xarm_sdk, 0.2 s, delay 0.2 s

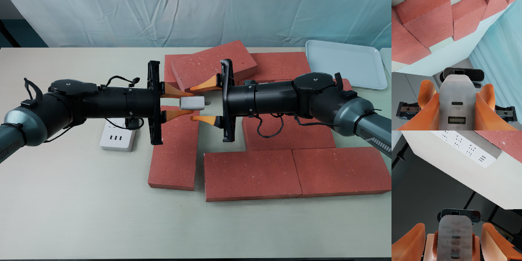R 352 -2 219, 20 89 -41, -87 -3 -49, 56. L 346 19 226, 23 -90 -38, 88 3 47, 27. Camera 64 3 647, 46 0 -89, -1 -100 0
right.set_servo_cartesian([351.8, -1.9, 218.8, -129.9, 50.1, -45.5])
right.set_gripper_position(477)
left.set_servo_cartesian([346.1, 18.9, 226.5, 128.7, 52.7, 47.0])
left.set_gripper_position(234)

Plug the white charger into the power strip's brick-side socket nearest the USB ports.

right.set_servo_cartesian([339.8, -42.2, 234.8, -129.6, 48.0, -45.1])
right.set_gripper_position(487)
left.set_servo_cartesian([333.8, 50.2, 207.5, 133.8, 38.5, 41.4])
left.set_gripper_position(0)
